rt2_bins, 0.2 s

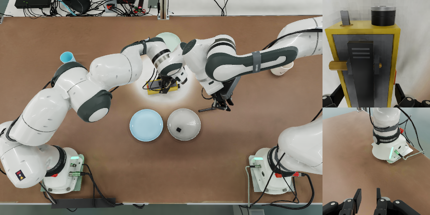R 222 -282 241, -38 -60 -71, -85 53 0, 30. L 435 40 24, -7 36 -93, -99 -16 1, 88. Camera -91 17 1055, 35 1 -94, 0 -100 -1

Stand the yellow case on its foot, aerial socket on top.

0 128 128 128 128 128 128 169 128 128 128 128 128 128 13
